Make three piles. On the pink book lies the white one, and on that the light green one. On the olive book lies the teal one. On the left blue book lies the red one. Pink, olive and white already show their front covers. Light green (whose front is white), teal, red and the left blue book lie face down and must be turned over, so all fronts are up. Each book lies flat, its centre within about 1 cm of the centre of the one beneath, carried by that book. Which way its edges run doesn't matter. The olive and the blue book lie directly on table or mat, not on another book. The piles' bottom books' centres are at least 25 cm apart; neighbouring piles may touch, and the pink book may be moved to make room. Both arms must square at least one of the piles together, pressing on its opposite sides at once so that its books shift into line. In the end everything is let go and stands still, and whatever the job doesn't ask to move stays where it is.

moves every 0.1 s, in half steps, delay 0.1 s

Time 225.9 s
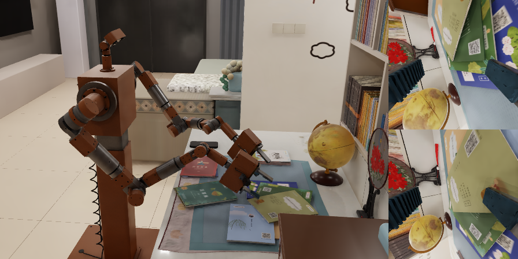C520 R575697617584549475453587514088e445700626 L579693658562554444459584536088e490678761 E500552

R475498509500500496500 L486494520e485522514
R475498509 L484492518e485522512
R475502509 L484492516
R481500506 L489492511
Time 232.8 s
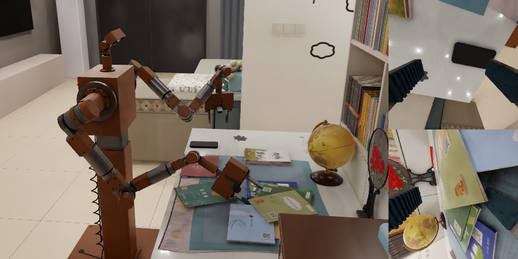C520 R568707620584547473455588514088e435705627 L537684786501600500401501486088e494662746 E500552

R504488498497502490500
R496474500494502481500
R494480503494500481500
R494480503494500481500
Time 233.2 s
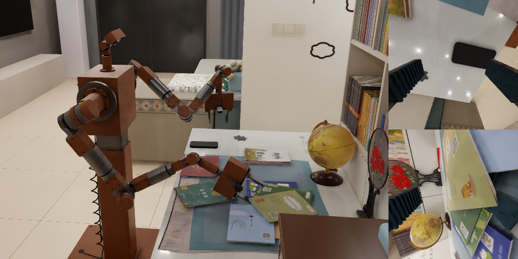C520 R569703620588538471464593513088e433706627 L537684786501600500401501486088e494662746 E500552

R494476503492500479500
R494480503494498483500
R496482500497500492500
R502476498
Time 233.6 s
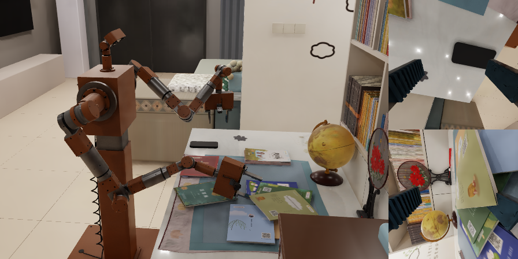C520 R568699620592525469477597508088e428708626 L537684786501600500401501486088e494662746 E500552

R502484500
R502490498500500500485
R502492500500500502485
R504490500503500506476
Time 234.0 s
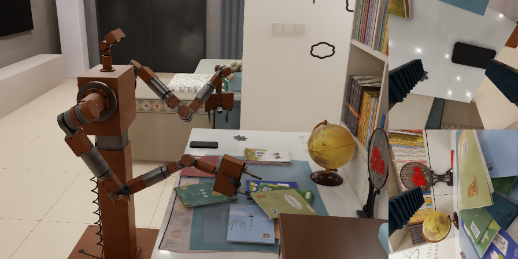C520 R568696619592524469477597507078e429707626 L537684786501600500401501486088e494662746 E500552

R504490500503500508481
R504488498501500506474
R504490498503500506480
R500502500502500502472
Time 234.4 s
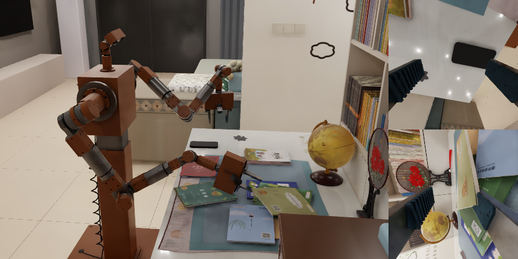C520 R569694619590530469472595509048e432706626 L537684786501600500401501486088e494662746 E500552

R496514502500500500478
R494520503500500500473
R496518500500500500481
R498512500500500502491
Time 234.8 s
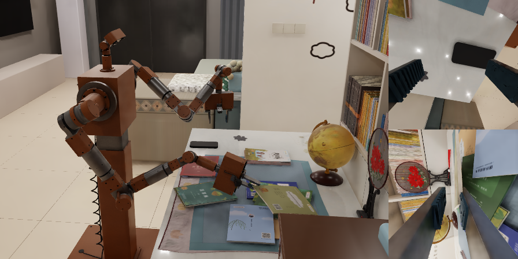C520 R568696619590530469472595510013e432707627 L537684786501600500401501486088e494662746 E500552

R498504500500500500492
R500500500500500500493
hold
hold
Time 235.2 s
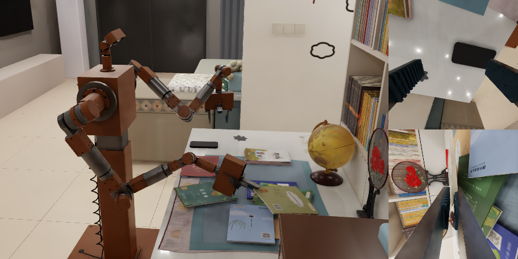C520 R568698620590531469471595510005e431707627 L537684786501600500401501486088e494662746 E500552

hold
R500486500
R500474500
R500472500
R500474500
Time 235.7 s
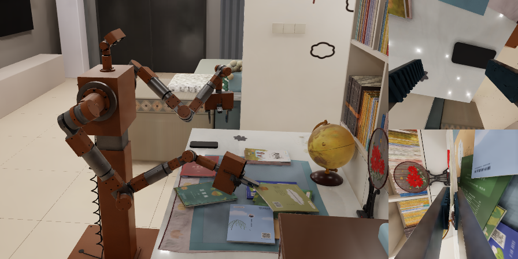C520 R568694619590531469471595510005e432706627 L537684786501600500401501486088e494662746 E500552

R500472500
R500472500
R502484502
R502496500e503500490
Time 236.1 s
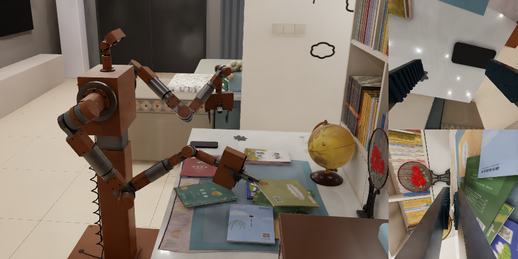C520 R568689620590531469471595509005e434705627 L537684786501600500401501486088e494662746 E500552

Re501502490
hold
hold
hold
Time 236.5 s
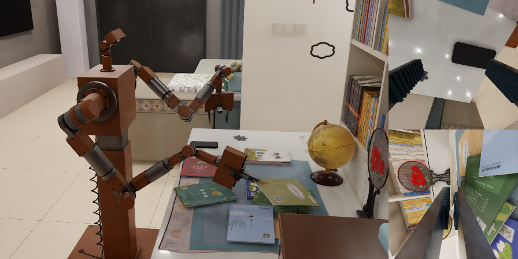C520 R568689620590531470471595510005e435705626 L537684786501600500401501486088e494662746 E500552

R496478521497496494496e499502494
R482426571496486482496e500504482
R458382624495476472496e501506472
R433374653492468469496e502506466
R422400644495468472496e500506466
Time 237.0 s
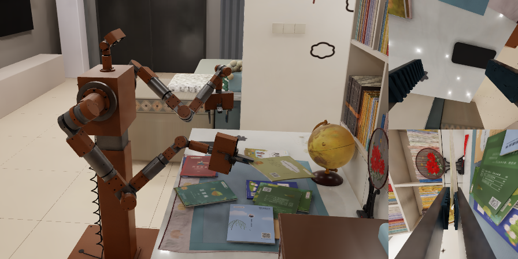C520 R562671639597516481484599504005e435706622 L537684786501600500401501486088e494662746 E500552

R441442597496478482496e499504478
R476480537499492494496e499502490
R497500506
hold
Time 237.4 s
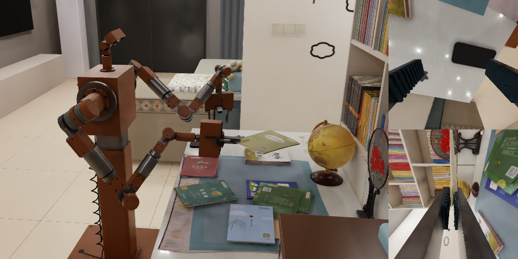C520 R552660656600505494495600501005e436707618 L537684786501600500401501486088e494662746 E500552

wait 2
R500500500454498503496
R500500500410496504496
R500496500400496503496
R502498498400496505496
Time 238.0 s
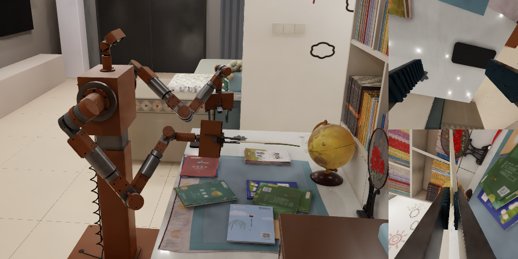C520 R552660656600506494492590458005e442704610 L537684786501600500401501486088e494662746 E500552

R502494498400496505496
R500496500400496503496
R502496500400496503496
R502496498400496505496
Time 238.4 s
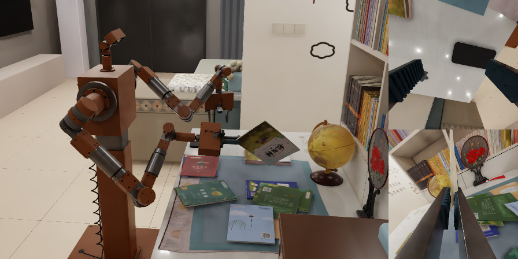C520 R552660656600505494492534406005e454696598 L537684786501600500401501486088e494662746 E500552

R500496500400496505496
R502494500400496503496
R502496500400496505496
R502496500400496505496e521476488
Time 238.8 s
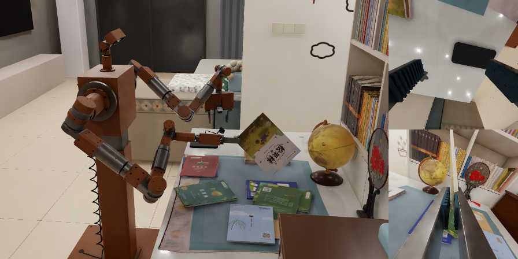C520 R552661656600506493496457410005e465685589 L537684786501600500401501486088e494662746 E500552

R500496500400496503496e509488493
R500502498402496505496
R502496500402496505496
R502494500402498505496e525464491
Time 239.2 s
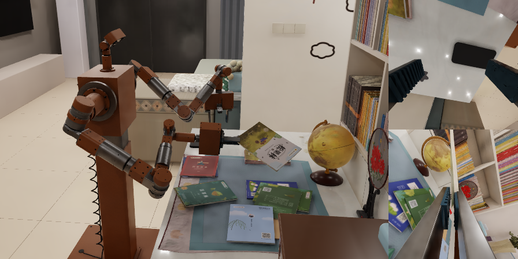C520 R552661655600506493503406466005e471678585 L537684786501600500401501486088e494662746 E500552

R500494502444498502496e504494500
R500502500490498501496
hold
hold
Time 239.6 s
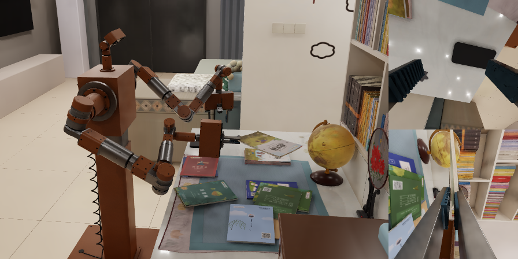C520 R552660656600505494505400500005e474675585 L537684786501600500401501486088e494662746 E500552

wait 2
R506502519500496502496e498508514
R524506566503486508496e495524543
R539514612506476513496e488536574
R541514628508472515496e482542589
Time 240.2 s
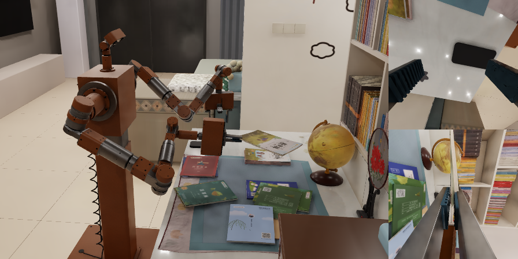C520 R556661665600509502509400499005e472677590 L537684786501600500401501486088e494662746 E500552

R533512613510474515496e479536583
R518510572509484511496e484524556
R507504525504496504496e493508523
R500500504
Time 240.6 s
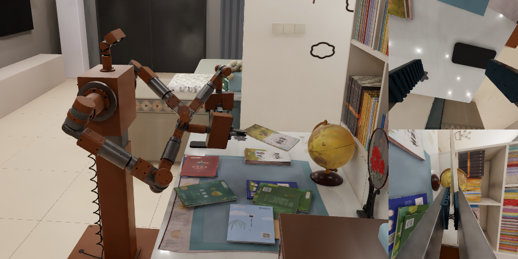C520 R562663685597517518518402495005e469684604 L537684786501600500401501486088e494662746 E500552

hold
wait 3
R505504509500498502496e502498502
R516518532498492504496e504496514
R527532559497484508496e507494525
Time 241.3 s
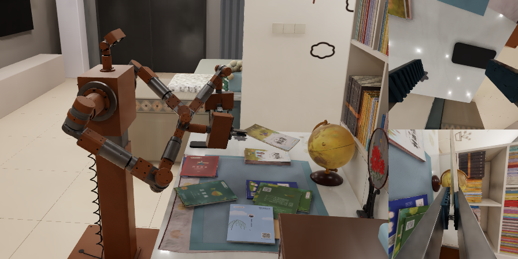C520 R563664687596518520519402496005e470683605 L537684786501600500401501486088e494662746 E500552

R534544583499480512496e509490539
R537550596501478512496e510488549
R534554603504478514496e510486553
R532554601506478513496e508482555
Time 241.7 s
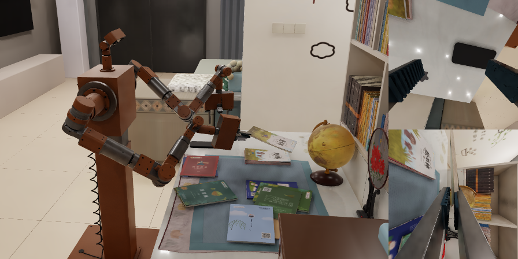C520 R570673706590525535528404499005e471681613 L537684786501600500401501486088e494662746 E500552

R527544596507480511496e506484554
R521538580509484509496e504484550
R518530564511488507496e503486542
R513522547509492505496e502488532
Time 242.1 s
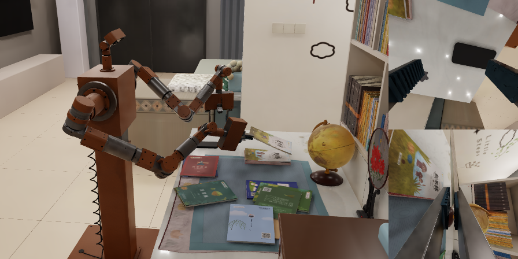C520 R576683725582529549535406496005e473678624 L537684786501600500401501486088e494662746 E500552

R507512527504496504496e500492520
R503506508e501496508
hold
hold
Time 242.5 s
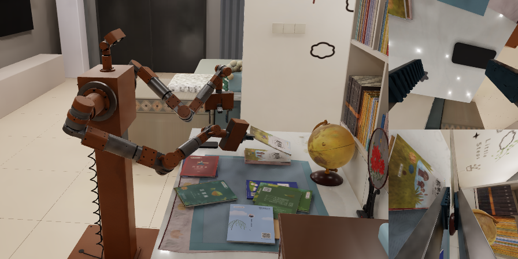C520 R577685730580529552537407494005e473677628 L537684786501600500401501486088e494662746 E500552

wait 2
R498512500
R498524500
R498520500
R496522498e481518510
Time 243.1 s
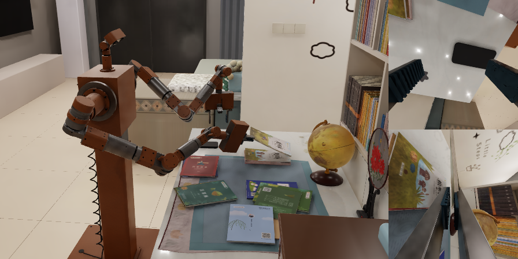C520 R577687730580529552537407494005e472678628 L537684786501600500401501486088e494662746 E500552

R496526498e477522511
R498524498
R498522500
R498526500
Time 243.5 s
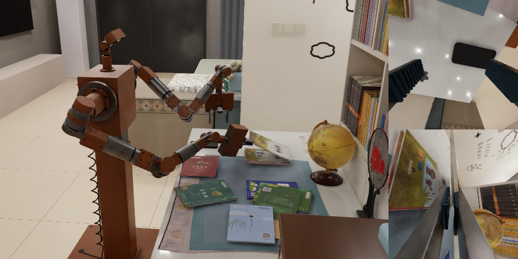C520 R576692730580529552537407494005e469681629 L537684786501600500401501486088e494662746 E500552

R496522500
R494516499494498499518
R492514499488496499518
R494512499486496500528e498502502
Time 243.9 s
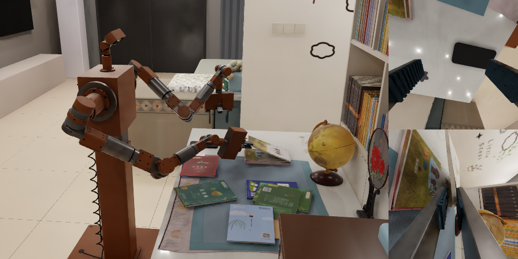C520 R575696730580530552536407498016e468682629 L537684786501600500401501486088e494662746 E500552

R494510501488496499517e495504507
R492512503488496499524
R496512502486496498517
R496510504486496498525
